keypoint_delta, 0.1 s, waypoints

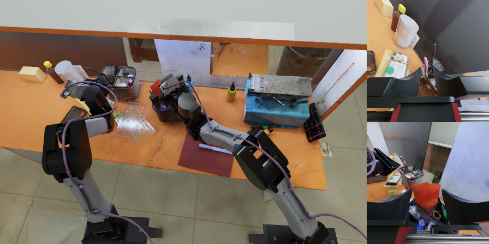R -146 675 510, -60 -12 79, 80 -11 59, 87. L -429 720 571, -54 8 84, 62 -64 46, 36. Camera 854, -8 89 46, 100 8 0

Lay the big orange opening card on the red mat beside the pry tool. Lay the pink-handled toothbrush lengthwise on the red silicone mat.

R500500500532496523465505474 L500500500477524482521478515
